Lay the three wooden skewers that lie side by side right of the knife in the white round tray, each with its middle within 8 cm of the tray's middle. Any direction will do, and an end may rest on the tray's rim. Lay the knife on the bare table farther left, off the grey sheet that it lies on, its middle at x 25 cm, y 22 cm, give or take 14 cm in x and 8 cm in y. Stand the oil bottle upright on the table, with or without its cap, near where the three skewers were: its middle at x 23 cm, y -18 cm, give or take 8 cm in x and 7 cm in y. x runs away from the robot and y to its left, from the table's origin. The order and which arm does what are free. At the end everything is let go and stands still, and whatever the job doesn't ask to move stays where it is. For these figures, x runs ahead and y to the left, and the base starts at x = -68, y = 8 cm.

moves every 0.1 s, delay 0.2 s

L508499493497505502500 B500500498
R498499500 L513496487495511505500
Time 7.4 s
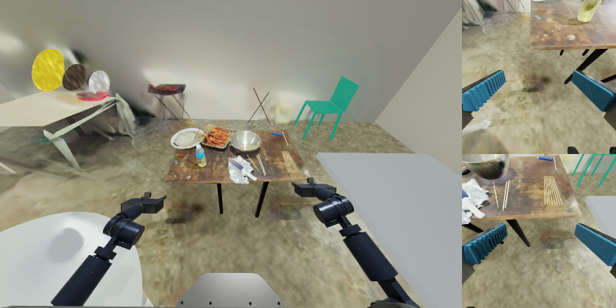C543 R599674376499565576600501501092e608635248 L395687362499565576600502500092e390638234 E500543

R498499500 L524495476492519509492
L534495466488526512492
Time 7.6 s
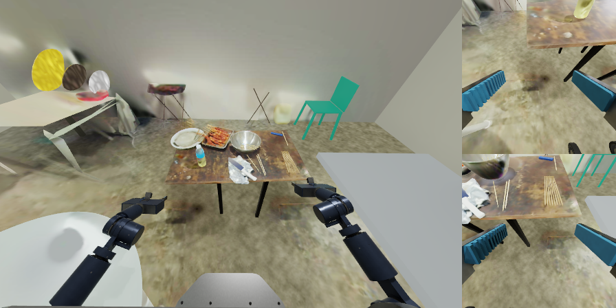C543 R599674376499565576600501501092e608635249 L398686359503568573599505491092e386638234 E500543

L540494460486530514491
L542492459485532515492
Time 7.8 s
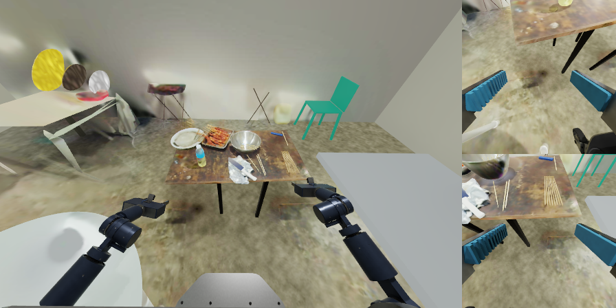C543 R599674376498565576600501501092e608635249 L406686351510575565595512471085e379637235 E500543

L542492459485532515490
L542491459485532514492
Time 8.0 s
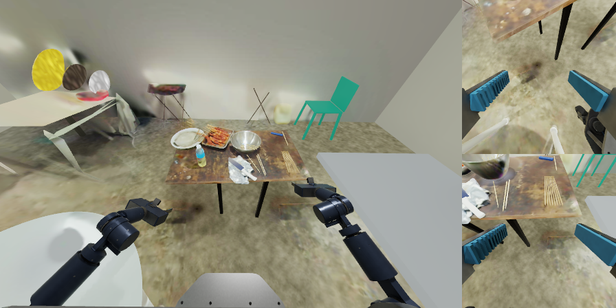C543 R599674376498565576600501502092e608635249 L416684341516584552583518447079e374635241 E500543

L543491459485533514490
L544490460485533515492
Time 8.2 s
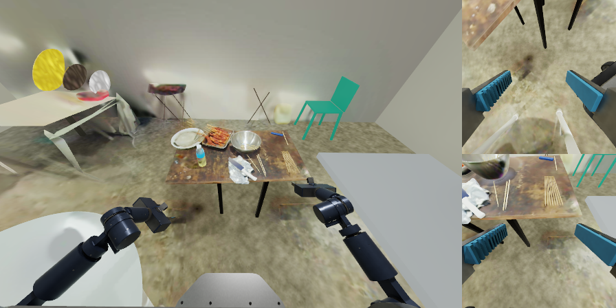C543 R599674376498565576600501501092e608635249 L425683332517591538565518426073e373633250 E500543

L541491464486530514492
L538491467488527512493
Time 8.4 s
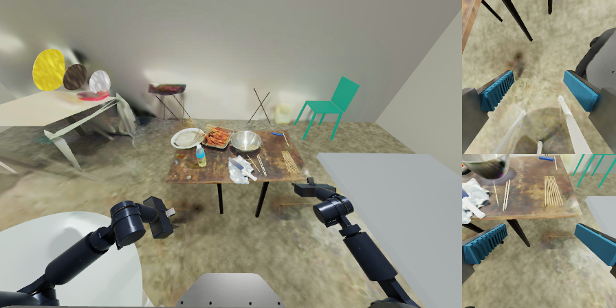C543 R599674376498565576600501501092e608635249 L435681322514596523542515410067e377631261 E500543

L531492473490522509494e543497521
L525493479492518508495e542500511
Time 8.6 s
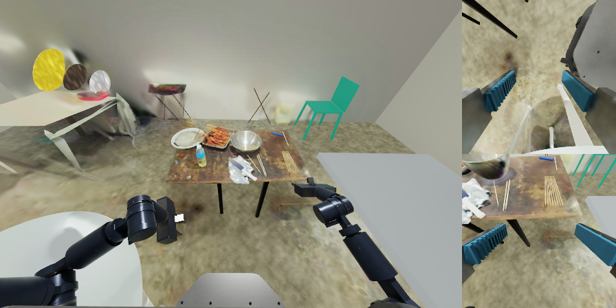C543 R599674376499565576600501501092e608635248 L441680317510599513526510404062e383630267 E500543

L518496486495512505500
L512497492497508503500
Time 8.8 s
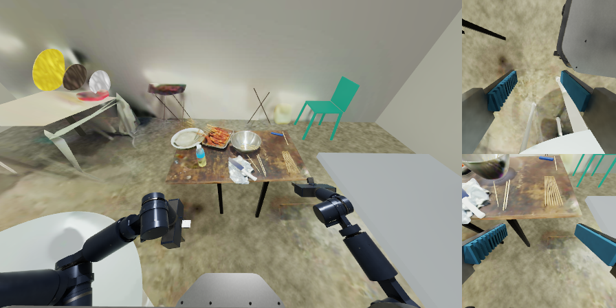C543 R599674376499565576600501501092e608635248 L448679310503600503507503400058e393629272 E500543

L505498496498503502500e513501498
L501499500e508503496
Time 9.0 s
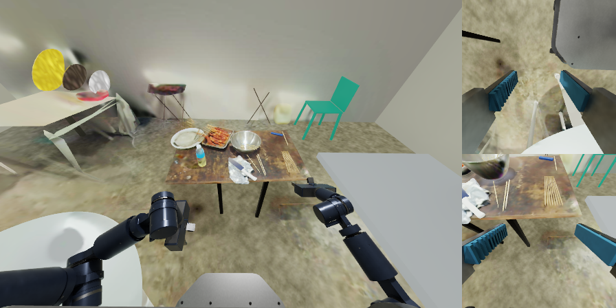C543 R599674376499565576600501501092e608635248 L450678308501600501501501400058e397629273 E500543

hold
hold
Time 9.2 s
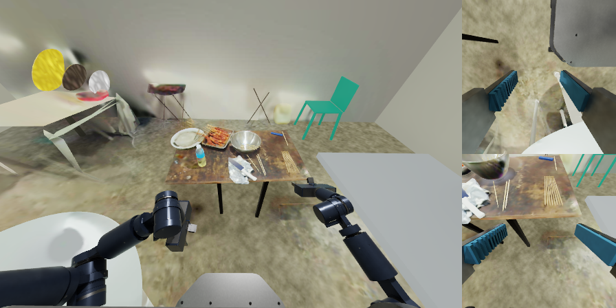C543 R599674376499565576600501501092e608635249 L451678307500600500499500400058e399629273 E500543

hold
B505501495
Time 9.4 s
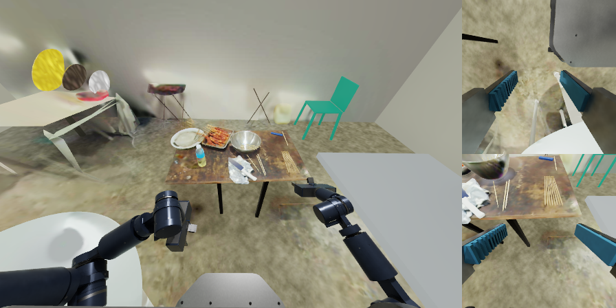C543 R599674376499565576600501501092e608635249 L451678307500600500499500400058e399629273 E500543

B509502490
B514503486
B518504484
B519505482
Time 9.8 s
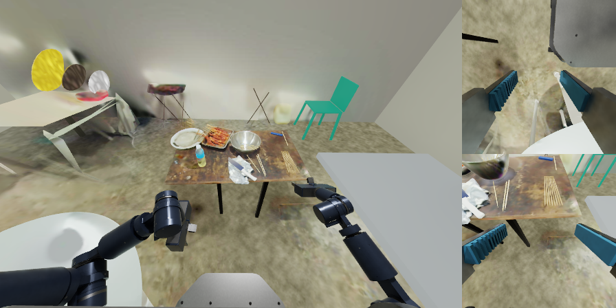C543 R602675380499565576600501501092e610636252 L454679311500600500499500400058e402630277 E500543

B520506482
B520506482
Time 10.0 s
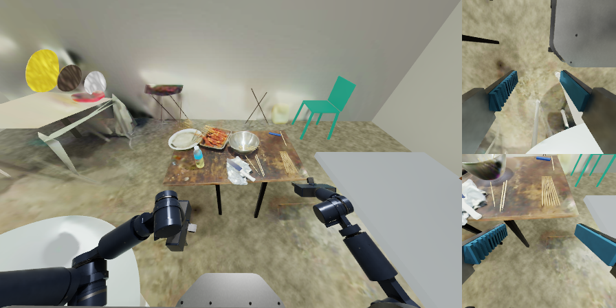C543 R597677375499565576600501500092e604638248 L448681308500600500498500400058e396632275 E500543

B520506482
B520506482
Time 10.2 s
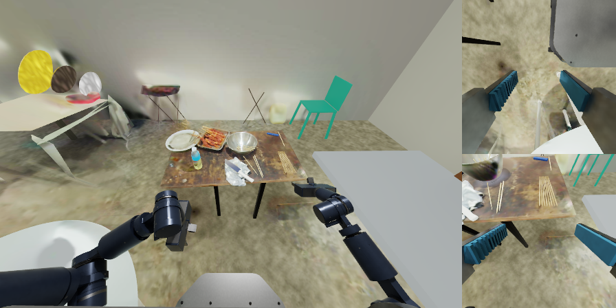C544 R599679374498565576600501502092e607641247 L451684305500600500500500400058e399634270 E500543

B519506482
B519506482
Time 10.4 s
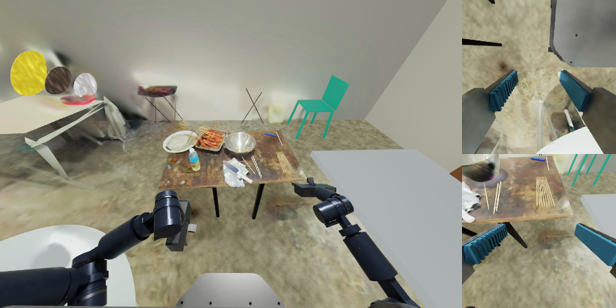C543 R604674376500565576600501500092e610636248 L454678310500600500498500400058e402629276 E500543

B519506481
B519506481
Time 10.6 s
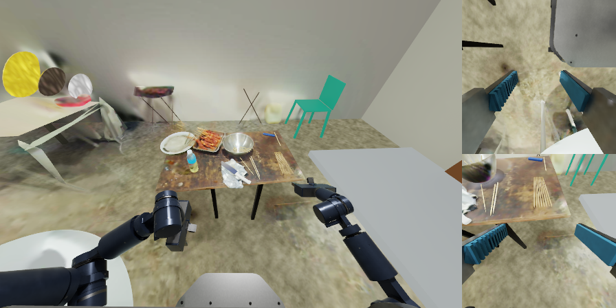C542 R602676379500565576600501500092e608638252 L452681313500600500498500400058e400631279 E500543

B520506481
B520506481
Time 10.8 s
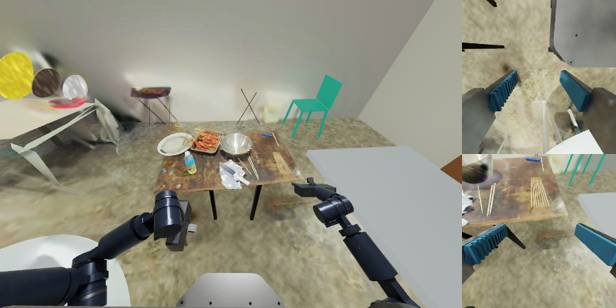C543 R603673379499565576600501500092e610634252 L454677312500600500498500400058e402628278 E500543

B520506482
B520506482
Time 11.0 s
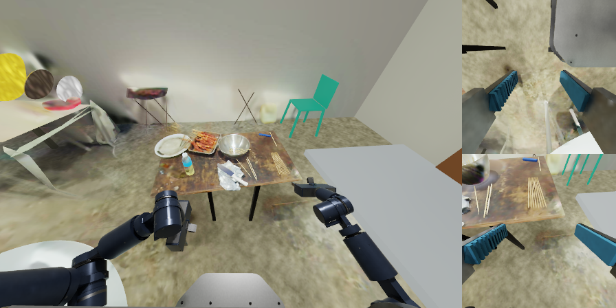C543 R602676375499565576600501500092e609637248 L453680308500600500498500400058e401631274 E500543

B519506482
B519506482
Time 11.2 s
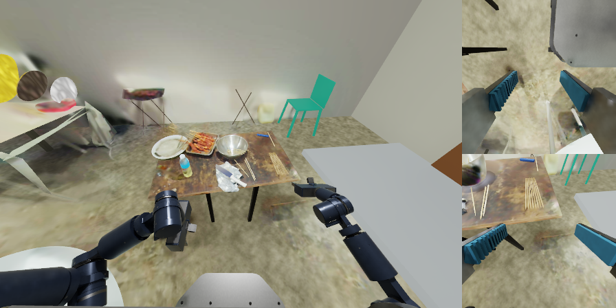C543 R600674378499565576600501501092e607635251 L451678311500600500499500400058e399629277 E500543

B519506481
B519506481
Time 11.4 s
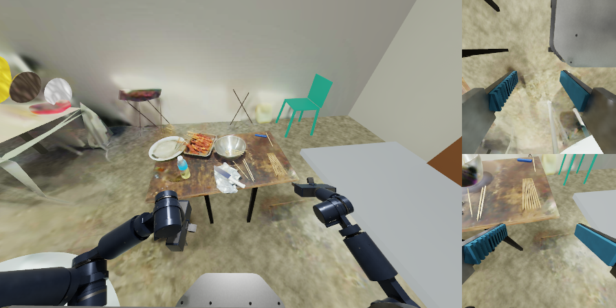C543 R603671376500565576600501500092e609633248 L454676309500600500498500400058e402626275 E500543

B519506481
B519506482
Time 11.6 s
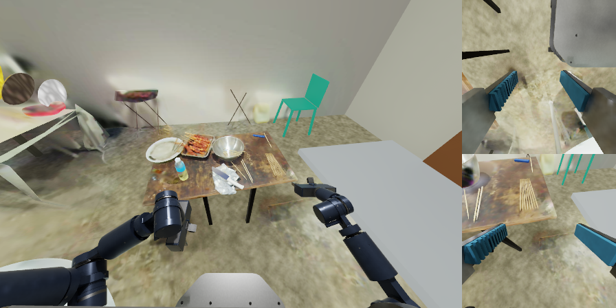C543 R603675375500565576600501500092e609637248 L453679309500600500498500400058e401630276 E500543

B519506482
B520506482
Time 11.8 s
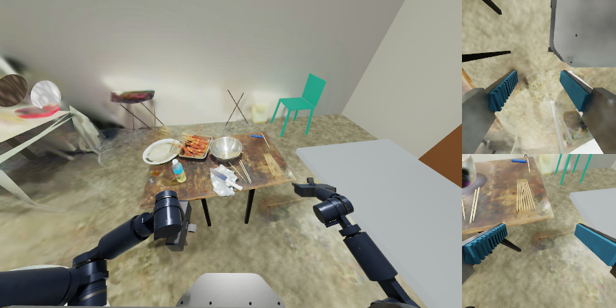C542 R604672379498565576600501502092e613634252 L456677310500600500500500400058e405627275 E500543

B520506482
B520506481
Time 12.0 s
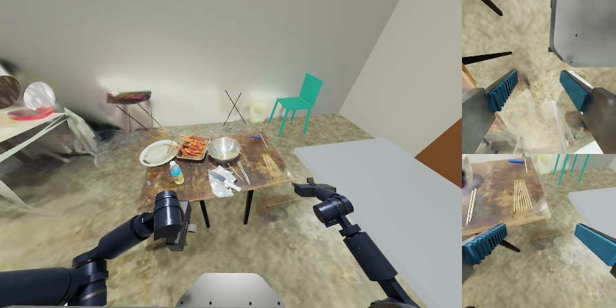C543 R602675378499565576600501501092e610636251 L454679309500600500499500400058e402630275 E500543

B520506481
B519506481
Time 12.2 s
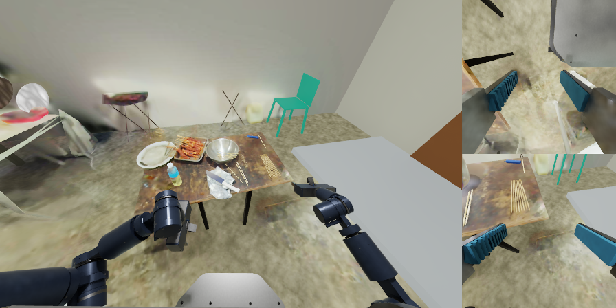C543 R599676379499565576600501501092e607637251 L450680311500600500499500400058e399631276 E500543

B519506482
B519506482
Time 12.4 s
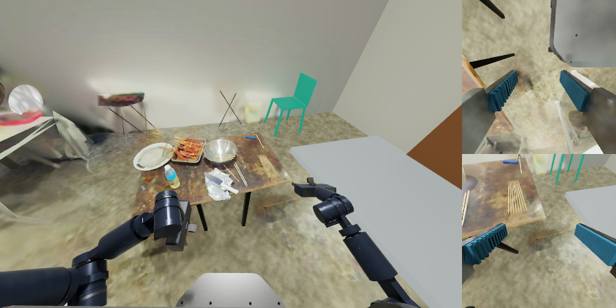C543 R602676378498565576600501502092e611638251 L454680309500600500500500400058e403631275 E500543

B519506482
B519506482
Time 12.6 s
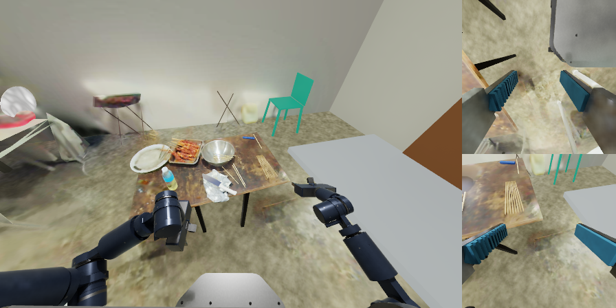C543 R601674377499565576600501501092e609635250 L453678310500600500499500400058e401629276 E500543

B519506481
B519506481
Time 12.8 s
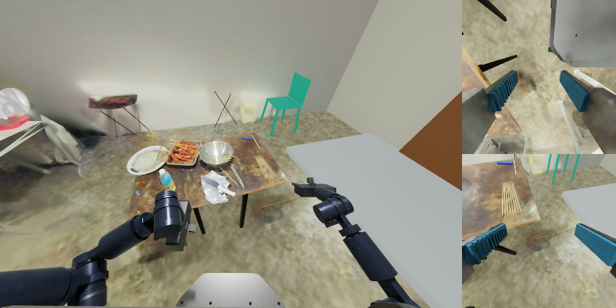C542 R600671377499565576600501501092e608632250 L452675309500600500499500400058e400626275 E500543

B519506481
B519506481
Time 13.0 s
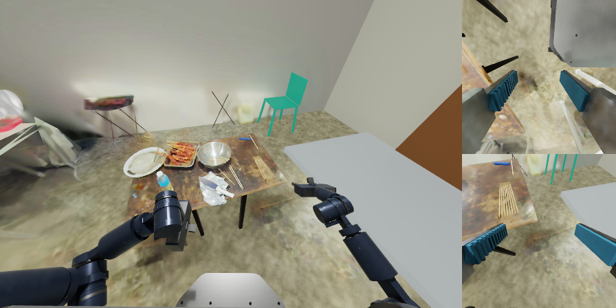C542 R600671377499565576600501501092e607633250 L452675310500600500499500400058e400626276 E500543

B519505482
B520505482
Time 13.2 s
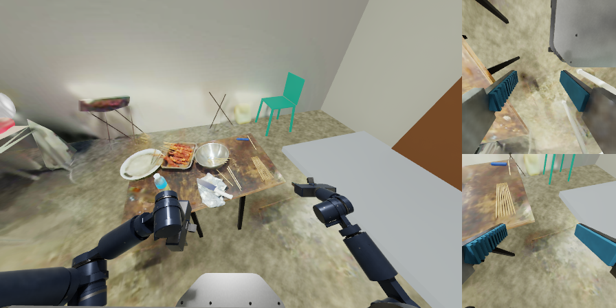C542 R602673383500565576600501500092e609635256 L453678316500600500498500400058e401628283 E500543

B520505482
B520505482
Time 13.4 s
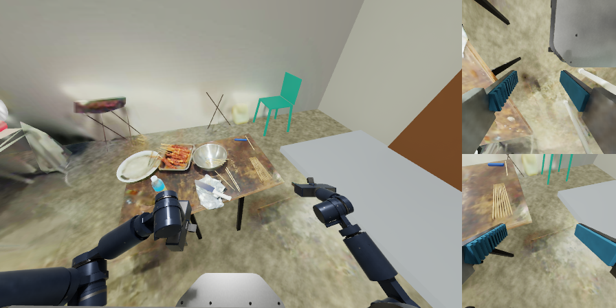C543 R598671375500565576600501500092e604633248 L449675309500600500498500400058e397626275 E500543

B520504482
B520504481
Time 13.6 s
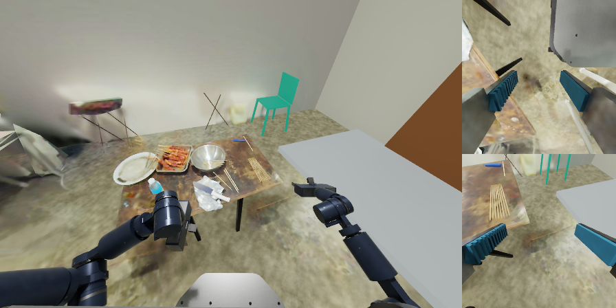C543 R601673380498565576600501502092e610634252 L453677311500600500500500400058e402628276 E500543

B520504481
B520504481
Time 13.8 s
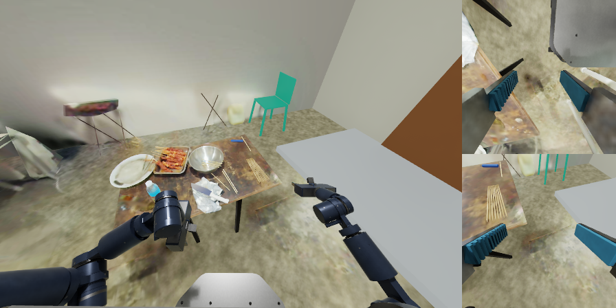C542 R602673378500565576600501499092e608634250 L452677312500600500497500400058e400628279 E500543

B520504482
B520504482
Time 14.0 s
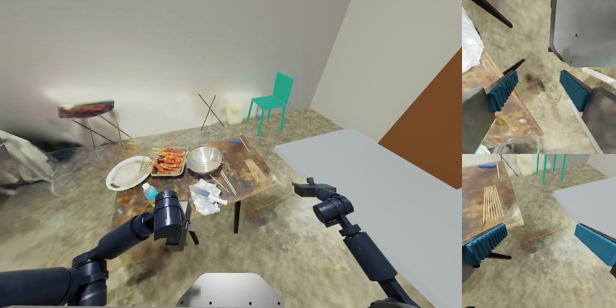C543 R603674382499565576600501501092e611635254 L454678314500600500499500400058e403629280 E500543

B520503482
B520503482
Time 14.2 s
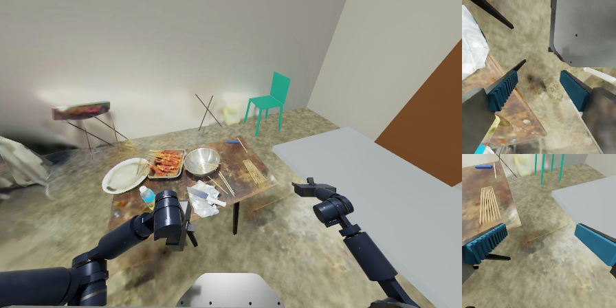C543 R603671379499565576600501501092e611632252 L455675312500600500499500400058e403626278 E500543

B520503481
B520503481
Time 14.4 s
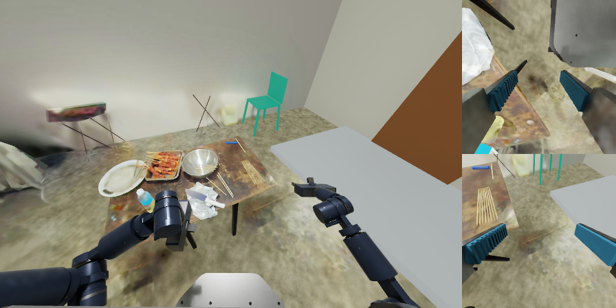C543 R597674379500565576600501500092e603636252 L448679313500600500498500400058e395629279 E500543

B520504481
B520504481
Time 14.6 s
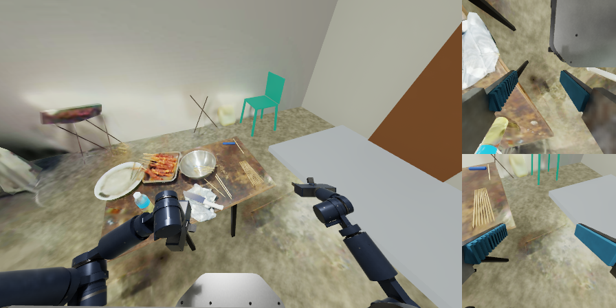C543 R602675375499565576600501500092e609636247 L453679308500600500498500400058e401630274 E500543

B520504482
B520504482
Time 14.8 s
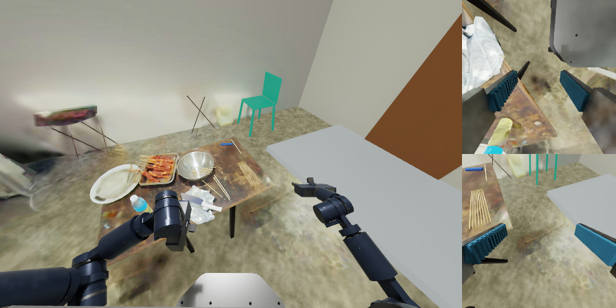C543 R602673374499565576600501500092e609634247 L453677307500600500498500400058e401628274 E500543

B520504482
B520504482
